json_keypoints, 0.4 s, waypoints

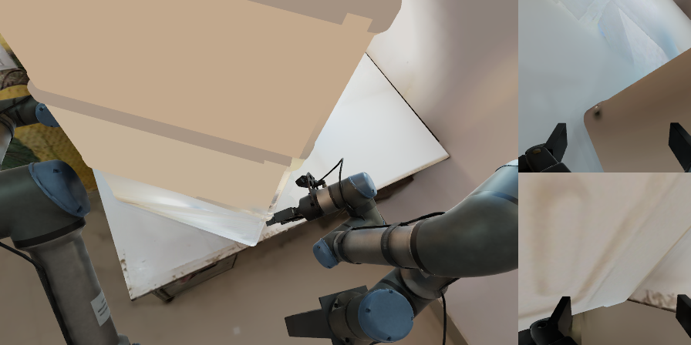R 322 -211 78, 2 73 -68, 15 -68 -72, 88. L 793 138 95, -4 -84 -54, -71 -36 61, 88. Camera 64 33 1002, 42 -23 -88, -24 -96 14
{"right": {"points": [319.2, -298.5, 160.3, 313.7, -174.4, 117.1, 329.4, -247.4, 39.6]}, "left": {"points": [798.1, 238.6, 159.7, 755.0, 118.6, 127.5, 831.3, 156.9, 62.1]}}

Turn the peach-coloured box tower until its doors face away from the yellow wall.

{"right": {"points": [311.0, -271.1, 165.3, 304.7, -146.2, 124.6, 309.3, -218.3, 44.9]}, "left": {"points": [812.1, 226.3, 159.3, 765.7, 106.7, 130.4, 840.9, 142.3, 62.2]}}
